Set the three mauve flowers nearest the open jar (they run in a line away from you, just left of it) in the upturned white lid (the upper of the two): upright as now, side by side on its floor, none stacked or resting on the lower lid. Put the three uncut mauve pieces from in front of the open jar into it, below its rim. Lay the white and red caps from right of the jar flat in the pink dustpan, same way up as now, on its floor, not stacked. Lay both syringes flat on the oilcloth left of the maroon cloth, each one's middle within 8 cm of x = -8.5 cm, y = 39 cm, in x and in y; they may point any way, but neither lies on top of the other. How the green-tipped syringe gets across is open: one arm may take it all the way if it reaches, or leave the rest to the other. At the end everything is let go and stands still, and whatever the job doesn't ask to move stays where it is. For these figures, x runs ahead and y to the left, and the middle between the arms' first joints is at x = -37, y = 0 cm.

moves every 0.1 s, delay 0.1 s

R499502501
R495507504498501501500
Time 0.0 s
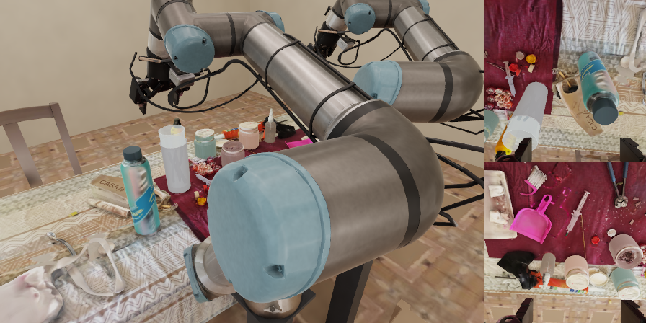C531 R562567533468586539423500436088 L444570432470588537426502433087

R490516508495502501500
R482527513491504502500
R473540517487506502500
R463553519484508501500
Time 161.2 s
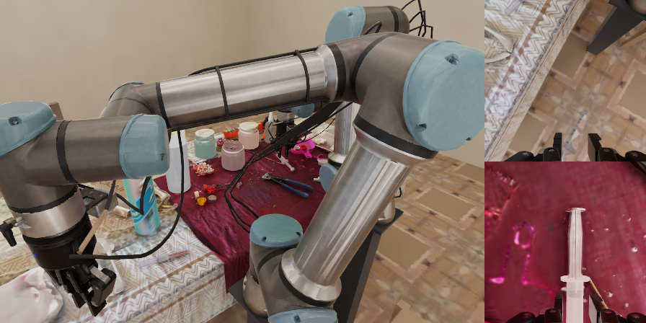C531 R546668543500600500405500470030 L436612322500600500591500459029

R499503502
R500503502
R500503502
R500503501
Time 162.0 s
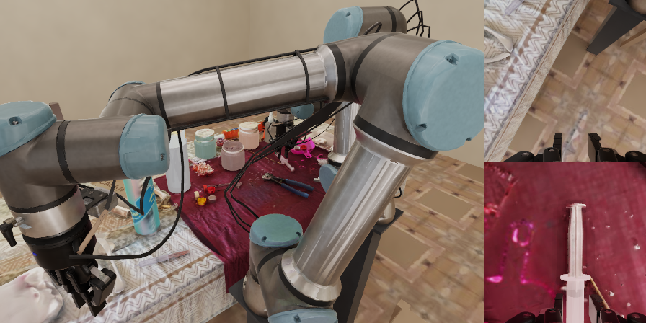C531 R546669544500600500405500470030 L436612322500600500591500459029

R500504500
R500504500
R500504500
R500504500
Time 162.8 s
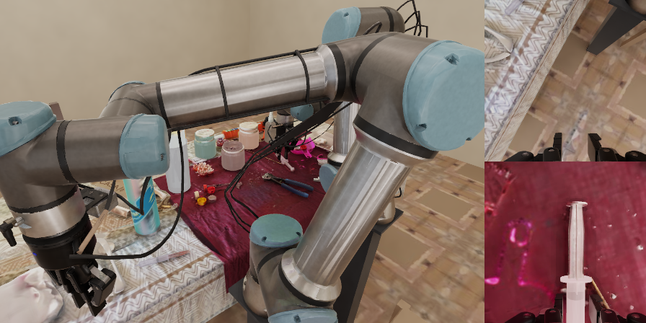C531 R546671544500600500405500470030 L436612322500600500591500459029

R500504500
R500504500
R500503500
R500503500
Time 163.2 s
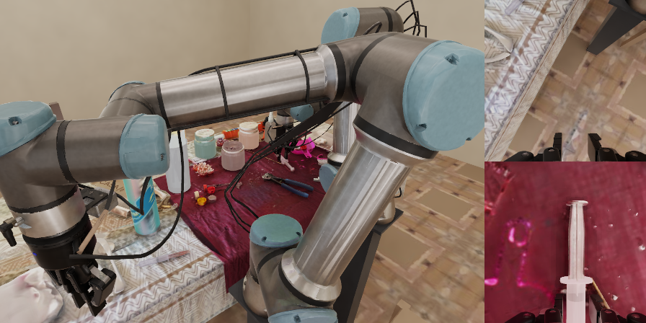C531 R546672544500600500405500470030 L436612322500600500591500459029

hold
hold
hold
hold
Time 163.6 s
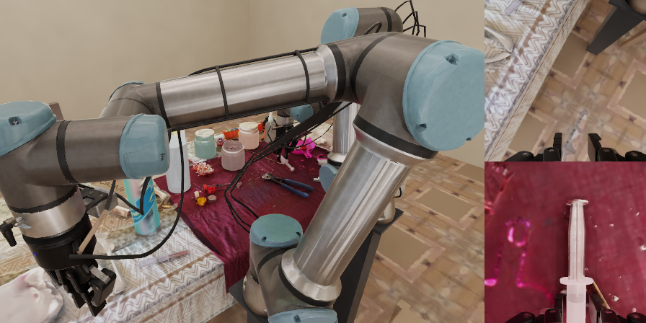C531 R546673544500600500405500470030 L436612322500600500591500459029

hold
R500500500500501500470
R500499500500501500470
R500499500500500500470
hold
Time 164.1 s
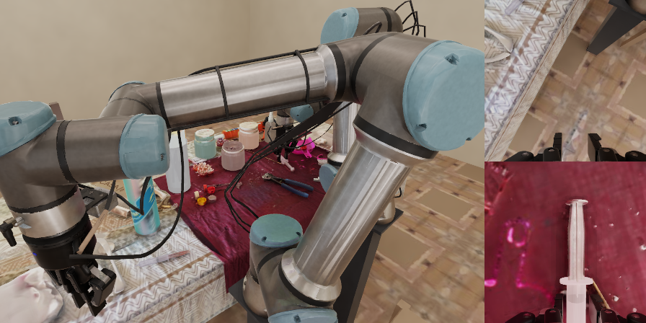C531 R546673544500600500404500470019 L436612322500600500591500459029

R500499500500500500481
R500499500500500500482
R500499500500500500482
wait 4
R499484495500498500490
R497468490500495500490
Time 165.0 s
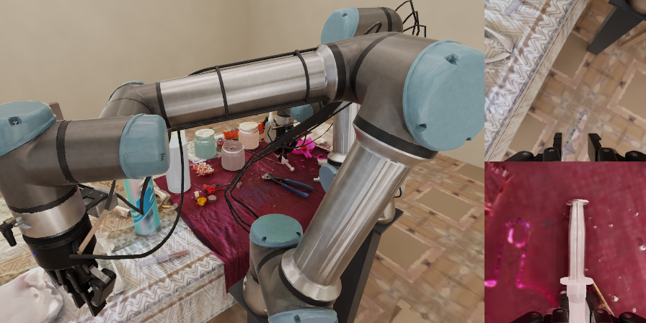C531 R546672544500600500405500470019 L436612322500600500591500459029

R492457470500487500490
R487450452500480500490
R483448437500474500490
R481448426499470500490
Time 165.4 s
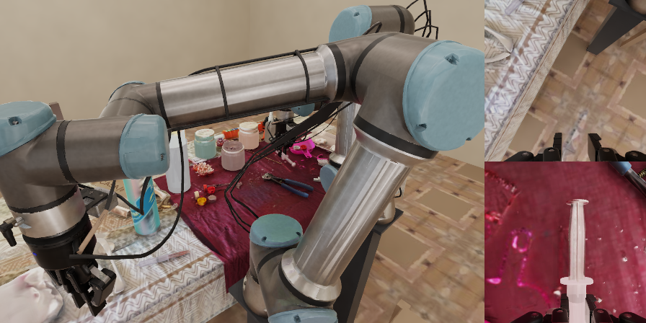C531 R544663538500600500408500462019 L436612322500600500591500459029

R485461440499476500490
R484461438499475500490
R483460435500474500490
R481456429500471500490
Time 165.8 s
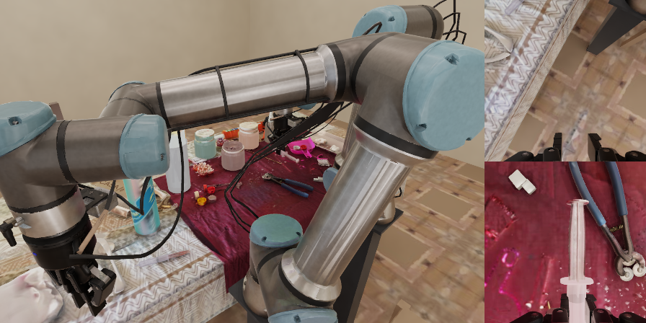C531 R540652523500600500418500442019 L436612322500600500591500459029

R480452423500468500490
R485463439500475500490
R486464443500476500490
R486466446500477500490
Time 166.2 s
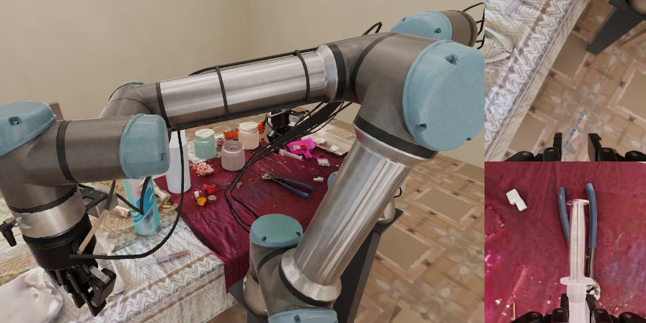C531 R535641506500600500434500425019 L436612322500600500591500459029

R489474459500483500490
R493482471500488500490
R496490483500493500490
R498495491500497500490
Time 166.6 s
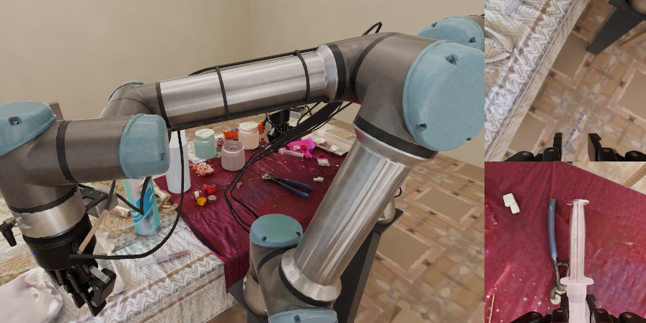C531 R532634495500600500447500415019 L436612322500600500591500459029

R499498496
R500499498
hold
hold
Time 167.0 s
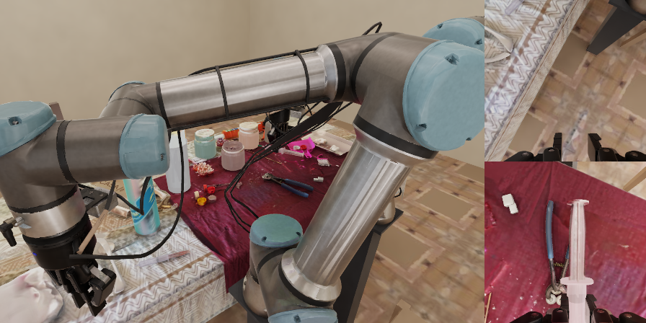C531 R532634494500600500448500414019 L436612322500600500591500459029

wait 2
R495500500500499500490
R482499498500495500490
R461497493500490500490
R435497484500483500490
R408499470500477500490
R383504451500471500490
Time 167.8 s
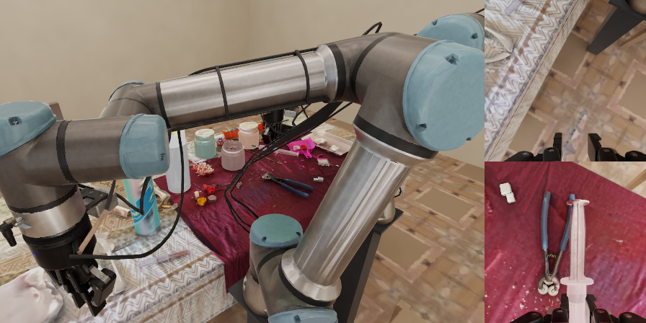C531 R521633492500600500457500410019 L436612322500600500591500459029

R403505456500476500490
R390513436500472500490
R380523412500469500490
R403521424500475500490
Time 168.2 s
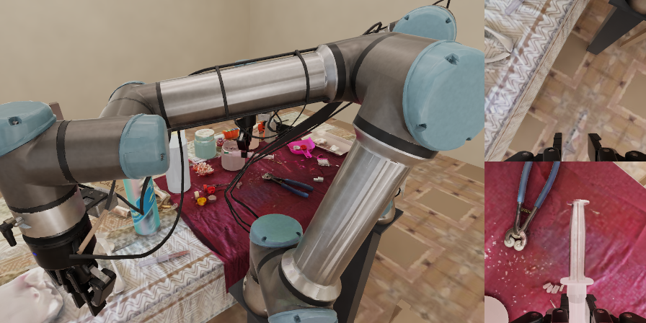C531 R495634480500600500478500402019 L436612322500600500591500459029

R395531397500472500490
R424526419500479500490
R417536390500475500490
R440529414500481500490
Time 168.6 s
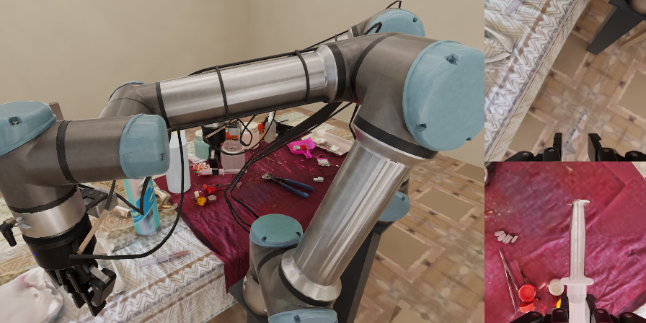C531 R474640461500600500497500400019 L436612322500600500591500459029

R434541384500477500490
R453533409500482500490
R451544383500479500490
R465534409500484500490
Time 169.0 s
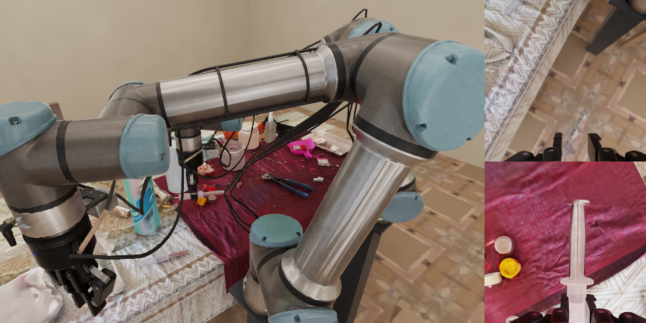C531 R457649434500600500517500401019 L436612322500600500591500459029

R467543389500481500490
R472547381500480500490
R480539403500484500490
R486538407500485500490
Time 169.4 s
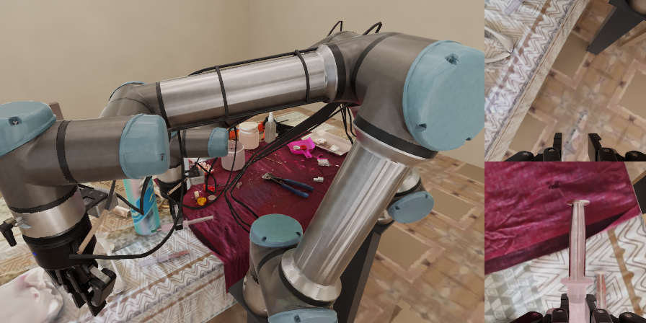C531 R449659408500600500532500405019 L436612322500600500591500459029

R492531428500489500490
R496522450500492500490
R498515469500495500490
R499509483
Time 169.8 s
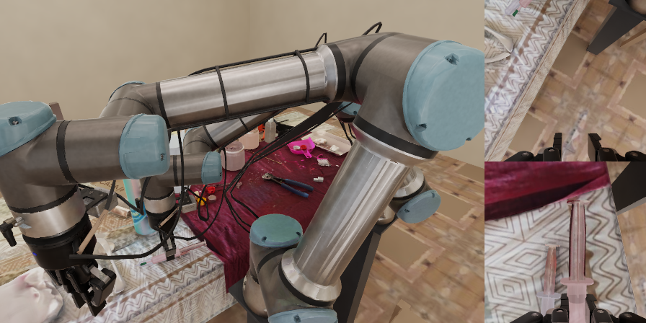C531 R447665393500600500540500408019 L436612322500600500591500459029

R499505492
R499503496
R500502498
hold
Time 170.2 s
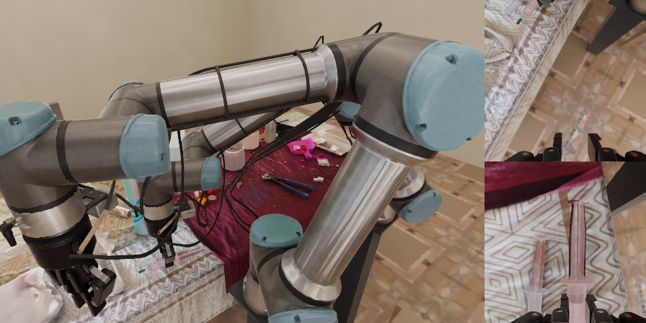C531 R446666390500600500541500409019 L436612322500600500591500459029

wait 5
R500502501
R500504501
R499506501
R500508500
R500509500
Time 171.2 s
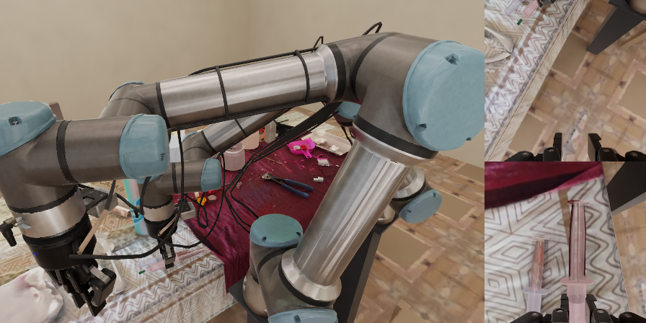C531 R446667390500600500541500409019 L436612322500600500591500459029

R500509500
R500508500
R500508500
R500507500
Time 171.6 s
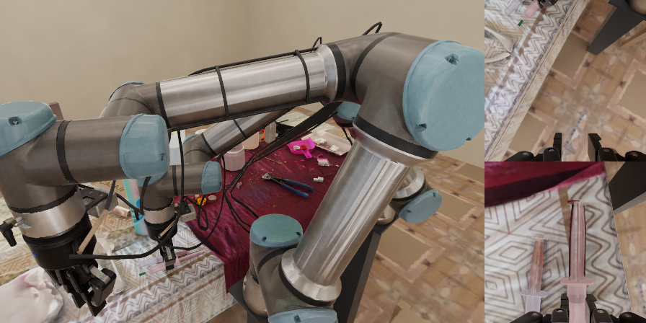C531 R446669390500600500541500409019 L436612322500600500591500459029

R500507500
R500506500
R500506500
R500505500
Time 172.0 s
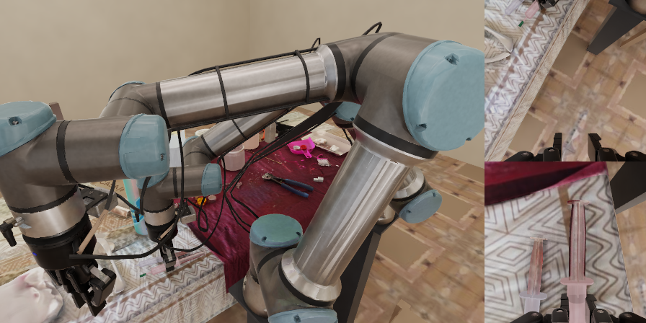C531 R446670390500600500541500409019 L436612322500600500591500459029

R500505500
R500505500
R500505500
R500505499
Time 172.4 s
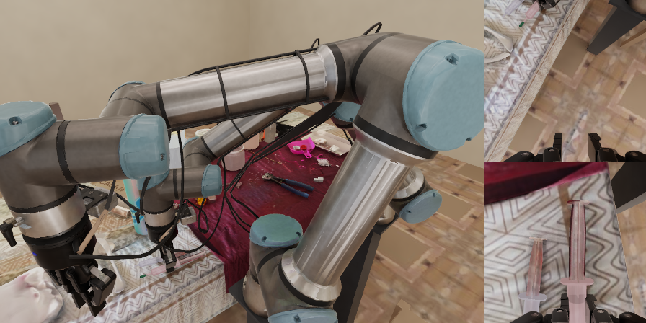C531 R447671390500600500541500409019 L436612322500600500591500459029

R500505499
R500505499
R500506499
R500505499
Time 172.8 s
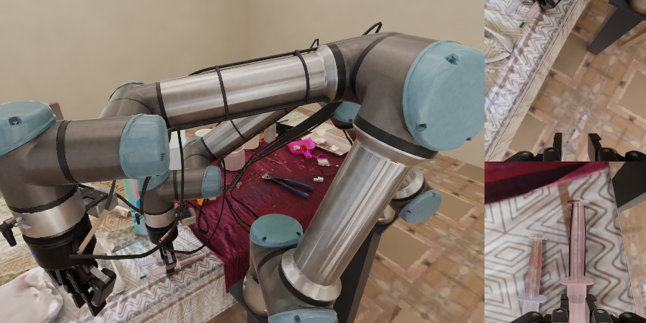C531 R446672390500600500541500409019 L436612322500600500591500459029

R500504500
R500503500
hold
hold
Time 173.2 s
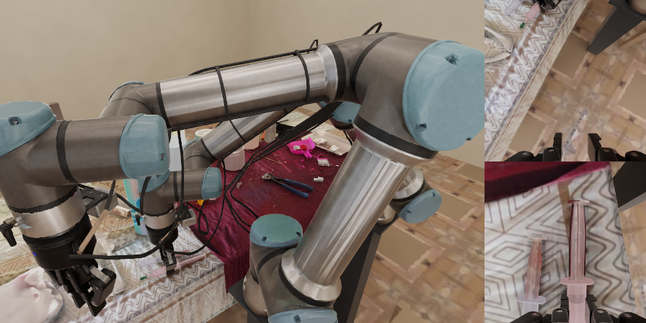C531 R446673390500600500541500409019 L436612322500600500591500459029

hold
R500501499500500499514
R500501499500500499514
R500500499500500500514
R500499499500500500514
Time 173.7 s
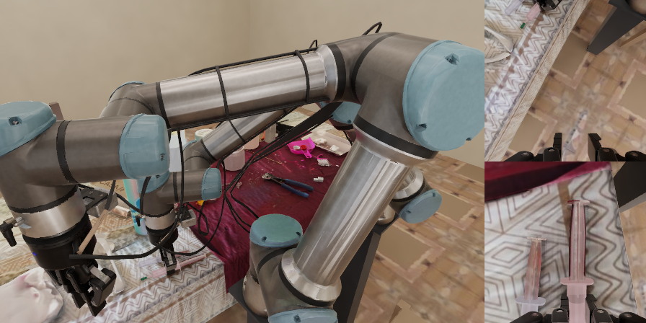C531 R446673390501600500541500409022 L436612322500600500591500459029

R500499500500500500511
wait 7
R500486500
R500473500
R500455500
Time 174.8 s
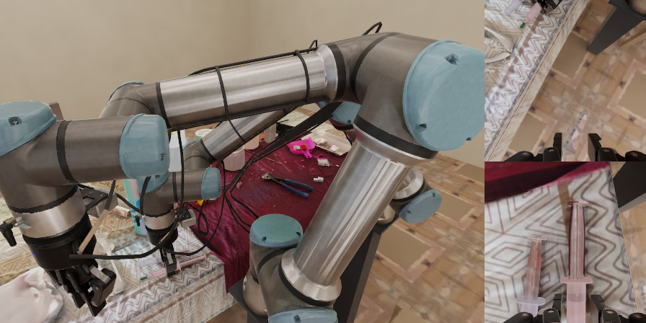C531 R447672390501600500541500409033 L436612322500600500591500459029

R500442500
R500438500
R500438500
R500453500
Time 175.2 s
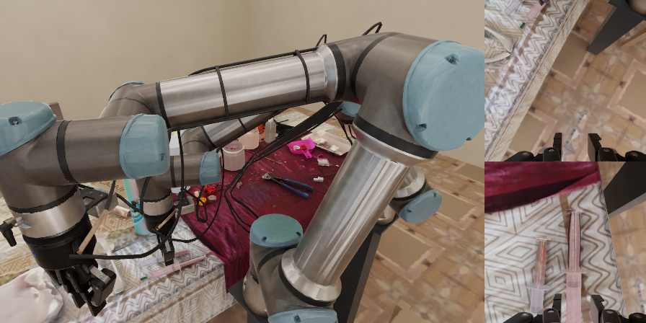C531 R446659390501600500541500409033 L436612322500600500591500459029

R500469500
R500482500
R500491500
R500496500
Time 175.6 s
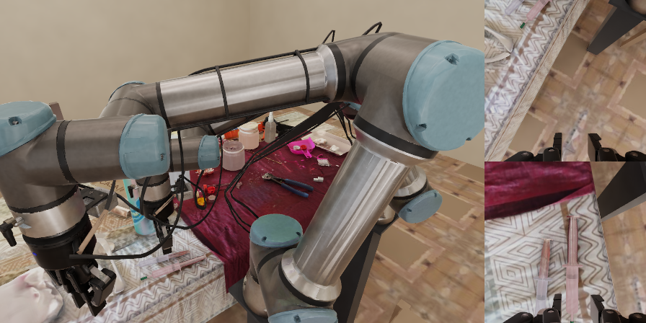C531 R446652390501600500541500409033 L436612322500600500591500459029

R500498500
hold
hold
hold
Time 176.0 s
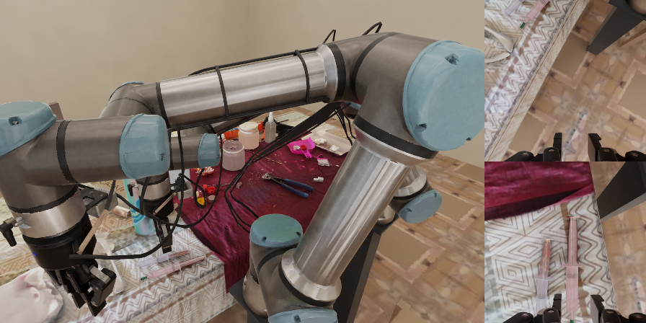C531 R447651390501600500541500409033 L436612322500600500591500459029

hold
hold
hold
hold
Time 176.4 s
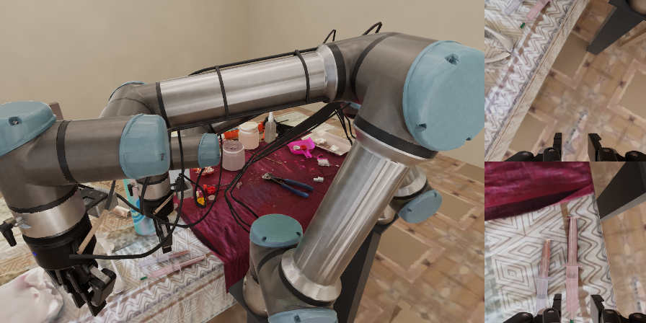C531 R447651390501600500541500409033 L436612322500600500591500459029

hold
hold
hold
hold
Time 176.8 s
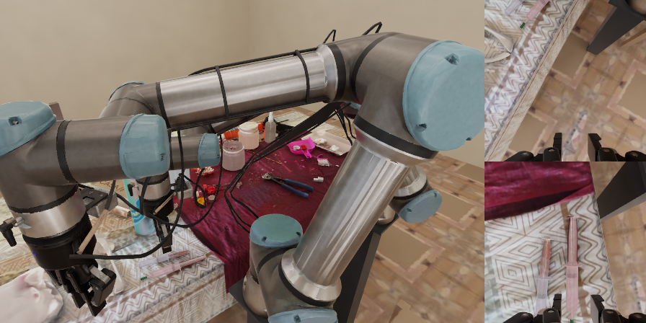C531 R446651390500600500541500409033 L436612322500600500591500459029

hold
hold
hold
hold
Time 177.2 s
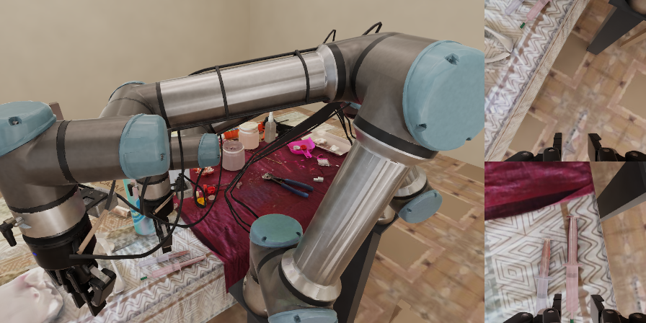C531 R446651390500600500541500409033 L436612322500600500591500459029

done
